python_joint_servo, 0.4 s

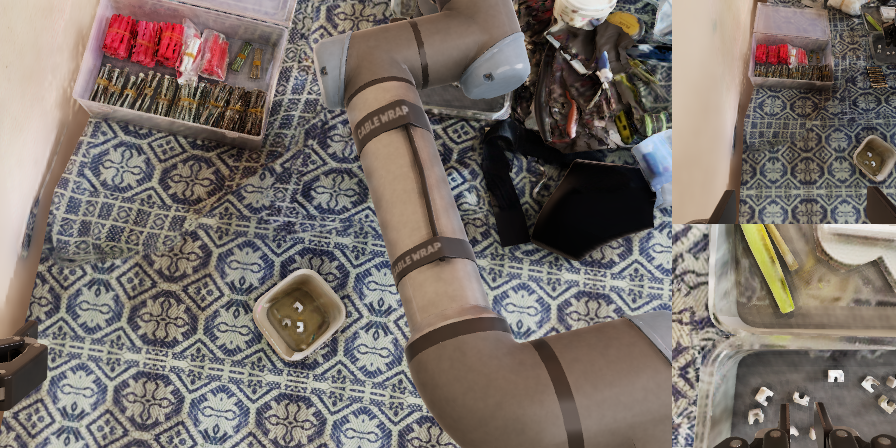R joints -68 -154 -41 -75 90 17, 848 -48 12, 0 0 -100, 8 -100 0, 20. L joints -44 -53 -111 -86 70 41, 373 304 449, 48 0 -88, 0 -100 1, 87. Camera 336 11 1161, 22 3 -98, 15 -99 0
right.servo_j([-1.179, -2.696, -0.709, -1.310, 1.575, 0.296])
right.gripper.move(0.020)
left.servo_j([-0.776, -0.918, -1.936, -1.493, 1.221, 0.711])
left.gripper.move(0.087)

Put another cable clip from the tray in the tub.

right.servo_j([-1.180, -2.728, -0.703, -1.282, 1.573, 0.295])
